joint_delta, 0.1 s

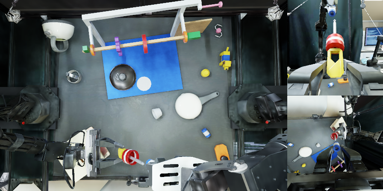R joints 17 2 -31 1 85 -67, -135 -33 410, -18 51 -84, 14 86 49, 23. L joints -38 7 54 144 87 -162, -146 69 244, 0 -94 34, -100 0 -1, 32. Camera 3 -10 870, 6 1 -100, 0 -100 -1

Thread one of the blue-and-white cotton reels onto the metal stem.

R497500517505486499487 L500500500500500500488
